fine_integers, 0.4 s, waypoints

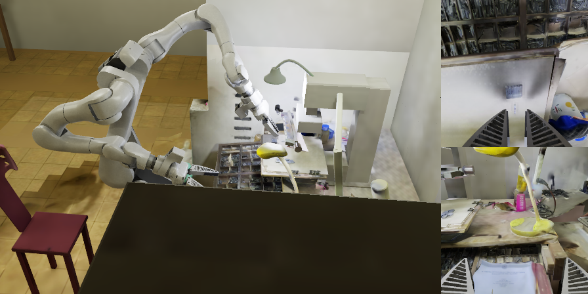R 357 -261 155, 94 0 -35, -1 -100 -2, 119. L 594 117 167, 55 8 -83, 1 99 10, 21. Camera 514 -1551 1217, -8 82 -56, 99 10 0
35732,-26094,15459,-25716,266,-17842,11911,59381,11746,16742,551,25568,1281,2119

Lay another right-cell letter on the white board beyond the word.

35732,-26094,15459,-25716,266,-17842,11911,51468,12099,16954,2768,25963,1057,2275
